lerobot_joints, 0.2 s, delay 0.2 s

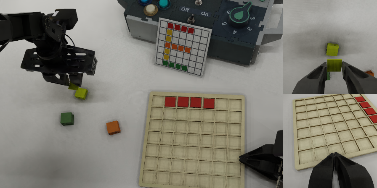R joints 9 43 67 -54 -67 -21, 190 -93 18, 23 81 -54, 96 -28 -1, 0. L joints -2 16 31 -1 41 3, 342 280 71, 0 -1 -100, -9 -100 1, 22. Camera 0 4 729, 42 16 -89, 7 -99 -14
{"right_j1.pos": 9.3, "right_j2.pos": 43.3, "right_j3.pos": 67.4, "right_j4.pos": -53.7, "right_j5.pos": -67.0, "right_j6.pos": -20.7, "right_grip.pos": 0, "left_j1.pos": -1.8, "left_j2.pos": 16.4, "left_j3.pos": 30.9, "left_j4.pos": -0.7, "left_j5.pos": 41.4, "left_j6.pos": 3.3, "left_grip.pos": 32}

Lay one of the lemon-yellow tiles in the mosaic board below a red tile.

{"right_j1.pos": 9.8, "right_j2.pos": 43.3, "right_j3.pos": 67.2, "right_j4.pos": -53.1, "right_j5.pos": -66.3, "right_j6.pos": -20.5, "right_grip.pos": 0, "left_j1.pos": -6.3, "left_j2.pos": 15.9, "left_j3.pos": 31.7, "left_j4.pos": -0.3, "left_j5.pos": 40.8, "left_j6.pos": -1.7, "left_grip.pos": 21}
